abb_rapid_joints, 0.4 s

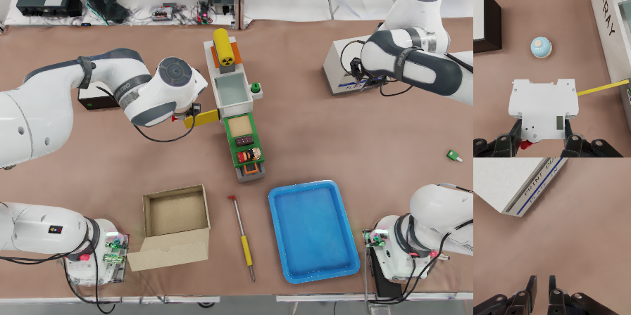R joints -32 -13 46 -134 10 125 47, 468 -392 254, 0 0 -100, -61 -79 0, 15. L joints -7 -9 -40 -137 17 131 -58, 378 217 234, 25 19 -95, 4 -98 -19, 45. Camera -86 18 1053, 35 1 -94, -1 -100 -1
T_ROB_R: MoveAbsJ [-32.2,-12.9,46.2,-133.6,10.4,125.2,46.9], vmax, fine, tool0;
T_ROB_R: g_MoveTo 15.0;
T_ROB_L: MoveAbsJ [-7.1,-9.3,-39.9,-136.8,16.9,130.9,-58.2], vmax, fine, tool0;
T_ROB_L: g_MoveTo 45.1;

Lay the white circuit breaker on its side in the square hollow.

T_ROB_R: g_MoveTo 14.6;
T_ROB_L: MoveAbsJ [-12.6,9.9,-47.9,-124.2,47.6,134.0,-103.1], vmax, fine, tool0;
T_ROB_L: g_MoveTo 5.1;
